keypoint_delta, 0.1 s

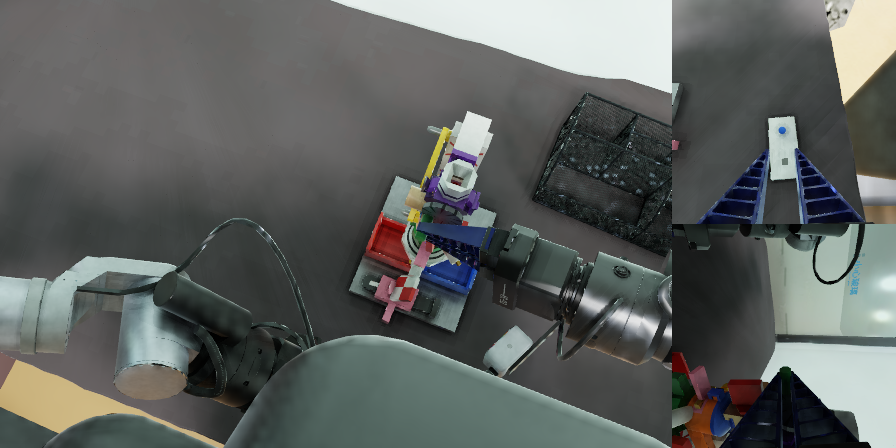R 94 653 216, -90 22 38, -20 -98 9, 11. L 1 845 50, 66 71 -25, -36 0 -93, 27. Camera 892, 0 95 33, 100 0 0

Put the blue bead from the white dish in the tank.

R497491501499495501501504499 L500500500499500496502500504
